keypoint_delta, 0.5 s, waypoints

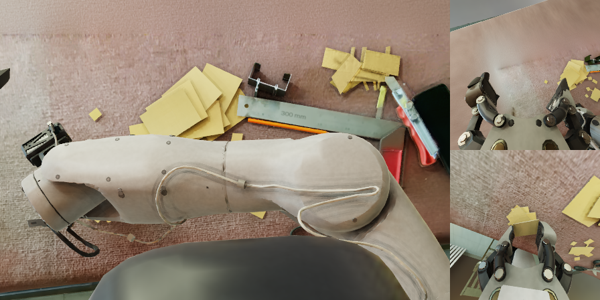R -206 887 107, -10 99 6, 80 4 60, 46. L -350 666 263, 19 55 81, 97 2 -24, 121. Camera 928, 0 98 21, 100 0 0

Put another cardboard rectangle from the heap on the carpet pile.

R494511497478499485517502515
